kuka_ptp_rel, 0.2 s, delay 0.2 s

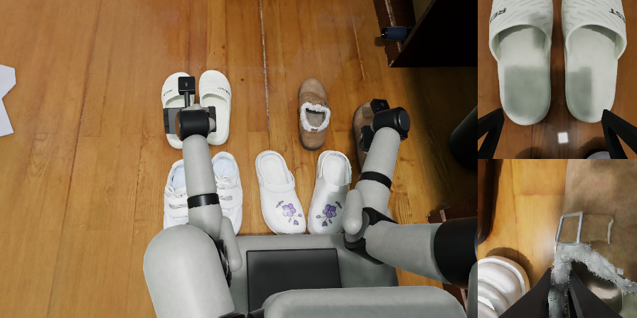R joints -2 -18 27 -87 -70 62 -65, 470 -262 61, 24 17 -96, -1 -98 -18, 13. L joints 5 -3 6 -105 -19 68 -18, 527 233 132, 54 2 -84, 3 -100 0, 88. Camera 50 128 988, 38 -2 -92, -3 -100 1

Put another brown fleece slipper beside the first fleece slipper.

R: PTP_REL {A1 0.96, A2 -0.14, A3 -1.47, A4 -2.75, A5 -2.92, A6 1.61, A7 -3.36}
R: GRIP(0.1)
L: GRIP(89.7)
